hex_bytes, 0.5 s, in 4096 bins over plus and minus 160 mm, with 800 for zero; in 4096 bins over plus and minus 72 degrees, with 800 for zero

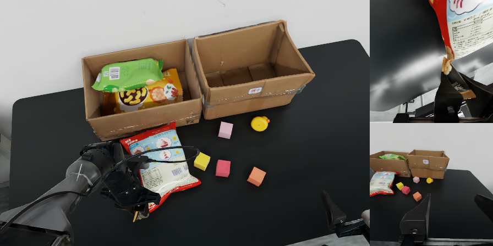R 346 606 143, -19 38 91, 97 -5 23, 100. L -111 735 130, 20 94 -29, 96 -25 -15, 25. Camera 800, 0 89 45, 100 0 0

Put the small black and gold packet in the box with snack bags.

8008008008008008000007BE8466C0800800800CD9
